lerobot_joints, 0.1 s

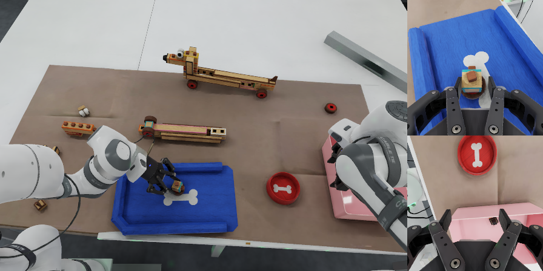R joints 13 -40 -12 -148 -8 109 -76, 342 -407 209, 0 0 -100, 100 -10 0, 81. L joints -75 -12 47 -153 -59 137 127, 323 110 50, -19 -68 -70, -96 27 0, 47. Camera 0 -1 975, 51 1 -86, 6 -100 2
{"right_j1.pos": 12.9, "right_j2.pos": -40.1, "right_j3.pos": -12.2, "right_j4.pos": -148.3, "right_j5.pos": -8.5, "right_j6.pos": 108.9, "right_j7.pos": -76.4, "right_grip.pos": 92, "left_j1.pos": -75.2, "left_j2.pos": -11.8, "left_j3.pos": 46.5, "left_j4.pos": -153.0, "left_j5.pos": -58.6, "left_j6.pos": 136.7, "left_j7.pos": 127.1, "left_grip.pos": 54}

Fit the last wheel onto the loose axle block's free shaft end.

{"right_j1.pos": 12.9, "right_j2.pos": -40.1, "right_j3.pos": -12.2, "right_j4.pos": -148.3, "right_j5.pos": -8.5, "right_j6.pos": 108.9, "right_j7.pos": -76.4, "right_grip.pos": 93, "left_j1.pos": -75.2, "left_j2.pos": -11.7, "left_j3.pos": 46.7, "left_j4.pos": -152.9, "left_j5.pos": -58.6, "left_j6.pos": 136.4, "left_j7.pos": 127.1, "left_grip.pos": 7}
